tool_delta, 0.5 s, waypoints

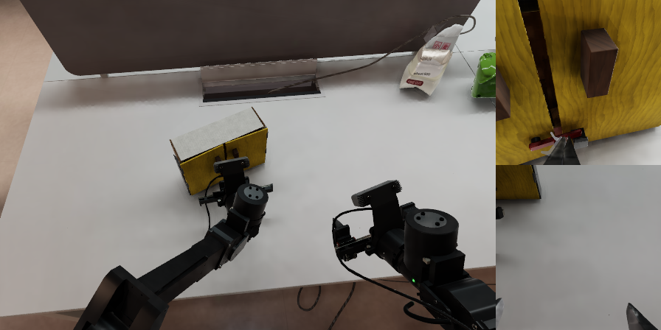R 208 578 226, -26 62 74, 95 0 33, 87. L -43 692 379, -18 37 91, 98 0 19, 0. Camera 748, 0 86 51, 100 0 0

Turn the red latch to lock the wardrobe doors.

R500500500501499500501 L510498496502500499500
